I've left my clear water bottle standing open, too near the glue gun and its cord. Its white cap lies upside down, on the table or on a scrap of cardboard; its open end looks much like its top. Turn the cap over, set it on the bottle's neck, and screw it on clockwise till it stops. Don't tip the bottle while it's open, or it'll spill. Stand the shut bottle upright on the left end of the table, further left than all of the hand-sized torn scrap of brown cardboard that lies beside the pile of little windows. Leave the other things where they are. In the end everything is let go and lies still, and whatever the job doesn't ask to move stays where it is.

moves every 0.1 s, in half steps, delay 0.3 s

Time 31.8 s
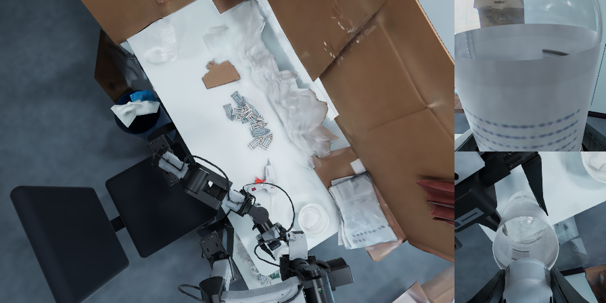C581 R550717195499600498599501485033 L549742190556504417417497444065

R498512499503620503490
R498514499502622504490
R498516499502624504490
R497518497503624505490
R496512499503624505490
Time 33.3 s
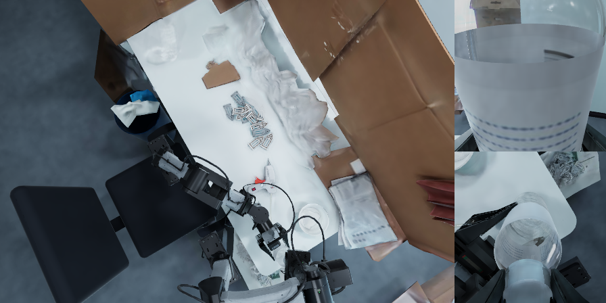C581 R551717194501600499492499400033 L549742190555504416416497445065

R500500500502494504490 L503500503
R500502500504494508490
R502502501505506507490
R502500501503520505490
R500498503502532504490
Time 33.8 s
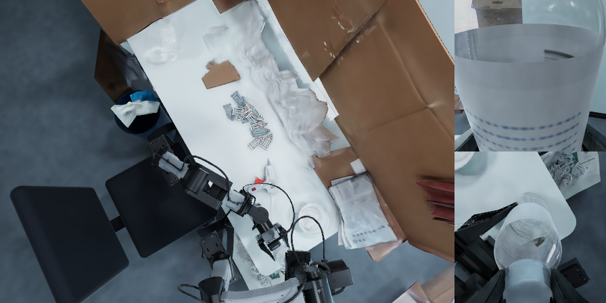C581 R551718194501600500493500400033 L549742190555504417417497445065

R499498502503542503490
R500500500500500500490
R500500500500500500490
hold
hold
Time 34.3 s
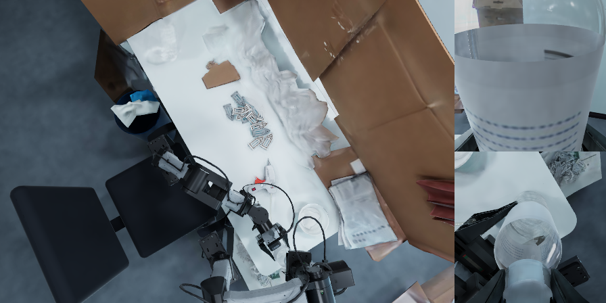C581 R551718194499600500491500400033 L549742190555504417417497445065

R500500500500502500524
R500500500500502500524
R500500500500502500516
hold
L497500497502502494490
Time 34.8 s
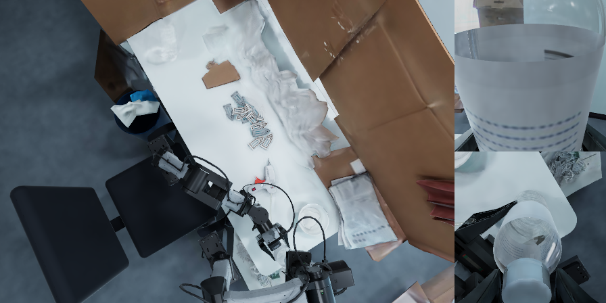C581 R551718194499600500491500400056 L549742190556504417418495444065

L497500497502502494490
R503476500503502490500 L496502499502504494490
R503456500507502479500 L496502499504504493490
R516434477508512468500 L494502498505504494490
R533414454508524455500 L494502495505504494490
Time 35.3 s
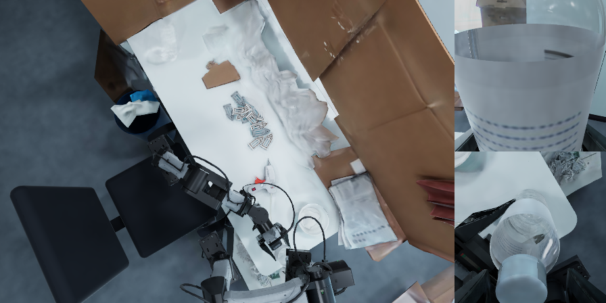C581 R551718194499600500491500400056 L550742190557504418418494443065

R541418435504530457500 L495502496504504493490
R545432426499532463500 L494500498504504493490
R541450438499526473500 L490476502505504494490
R535460451498520477500 L487450510505504494490
R526470472498512483500 L475412534502502491490
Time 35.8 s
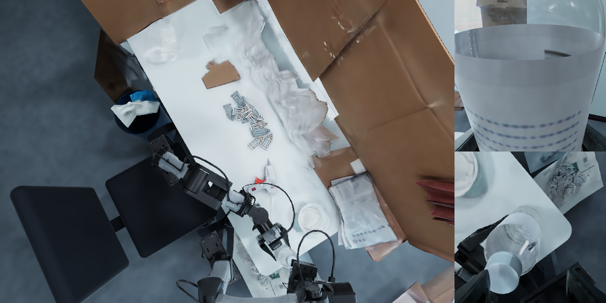C581 R556708184516599503474507404056 L550742190557504418418494443065

R520478485497506487500 L464382553500504487490
R515480494498502490500 L453376591497500482490
R515480494498502490500 L446370619493496474490
R515480494498502490500 L439380634493494468490
R514480496498502490500 L433390634492496465490
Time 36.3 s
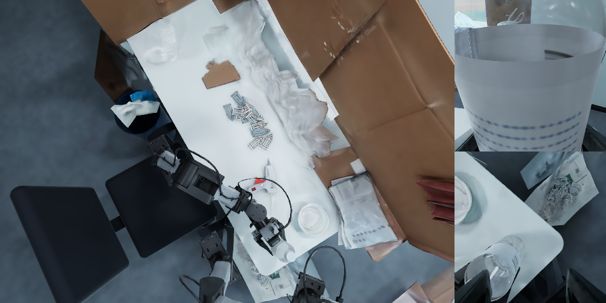C581 R558706180520598502468508406056 L545740200560515422423489438065

R512480495498502490500 L430402632494496466490
R512480495498502490500 L427412632495496468490
R512480495498502490500 L430414632498494467490
R512480495498502490500 L431416630500494466490
R512480495498502490500 L433420629502490466490
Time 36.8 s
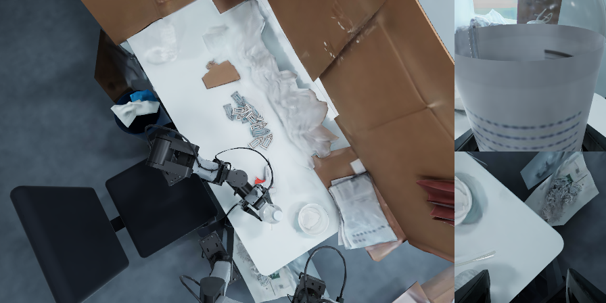C581 R559706180520598502468508406056 L532735238575515436437487423065

R509484495498502490500 L431426627505488468490
R507490495498502493500 L432432626508486468490
R503494497 L435436626511484470490
R500494497 L437442624514482473490
R500494497 L438444622516480474490
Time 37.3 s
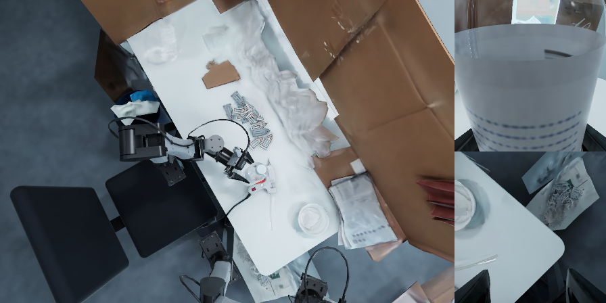C581 R560705179523597502468509406056 L522731269589511455457486411065

R500494497 L436446621520478475490
R500494497 L433452619522476479490
R500494497 L427454616524474483490
R500494497 L426454615526472485490
R500494497 L421452614529470487490
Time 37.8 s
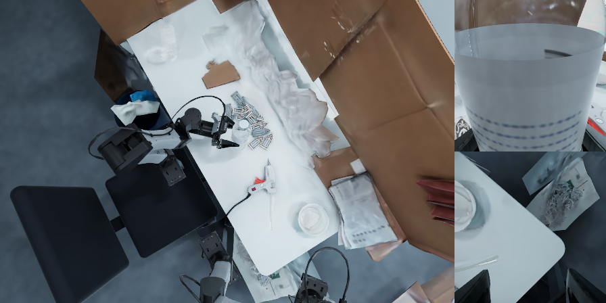C581 R560705179524597502467509406056 L508730308599509492494483402065

R498496499 L419454614532470490490
R498496499 L416452615532468493490
R498496499 L413446618535466495490
R497496500 L410442618538466498490
R497496500 L408446621538466501490
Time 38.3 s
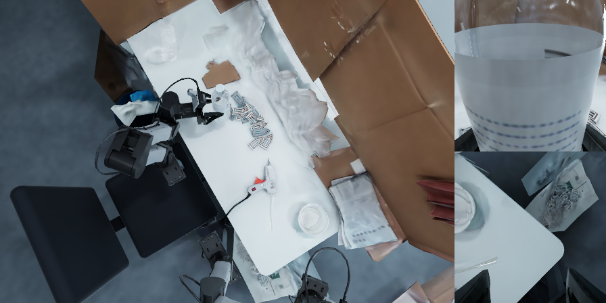C581 R561704179524597501467509406056 L491732334596509527528480406065

R497496500 L406452620536466504490
R497496500 L405456619533466507490
R497496500 L403460617532468508490
R497496500 L402462616534470510490
R497496500 L400468612534472510490
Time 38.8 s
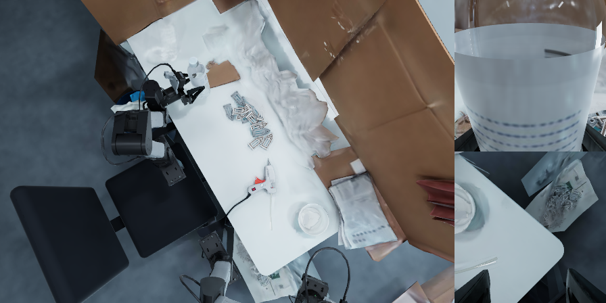C581 R561704179524597501467509406056 L470732360580509559559481422065

L401472608532476511490
L411480595530480511490
L422484586528484513490
L451488556528494513490
L475492536528500513490
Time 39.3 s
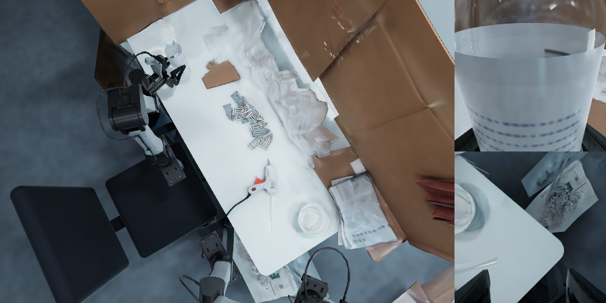C581 R561704179525597501467509406056 L448738383562509578578484440065

L492498519524506512490
L498512512518508510490
L499510504514508509490
L502508501509506508490
L500508500505506507490
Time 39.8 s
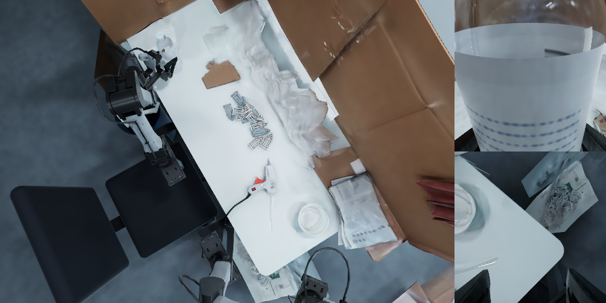C581 R561704179525597501467509406056 L442742390557503582582491443065

L500508500505506507490
L500506500505506507490
L500506500505506507490
L500506500505506507490
L500506500505506507490
L500506500505506507534
L500506500505506507534
L500496500509506508520
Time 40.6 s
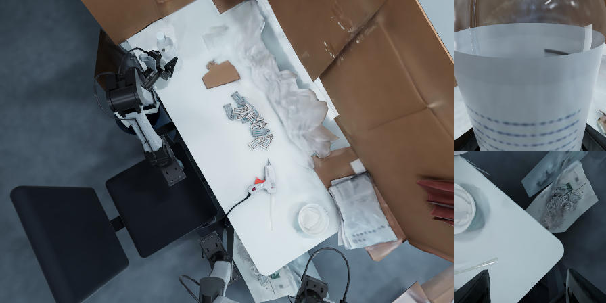C581 R561704179525597501467509406056 L442742390557503582582491443072

L502478501514506509500
L503478503514506509500
L504478501512506507500
L493474486512506507500
L483470473512506507500
